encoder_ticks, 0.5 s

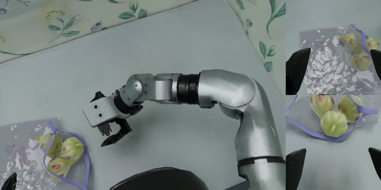R joints -94 -36 89 13 59 10 40, 265 74 98, -13 74 -67, 98 17 0, 81. L joints -3 48 54 -41 2 85 -83, 217 290 176, 74 -28 -60, -32 -95 5, 82. Camera 109 9 713, 30 -11 -95, -33 -94 0
980,1644,3063,2194,2724,2158,2500,81,2009,2594,2668,1581,2068,3018,1105,82

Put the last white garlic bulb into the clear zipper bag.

977,1643,3052,2182,2735,2160,2500,82,2009,2594,2668,1581,2068,3018,1105,82
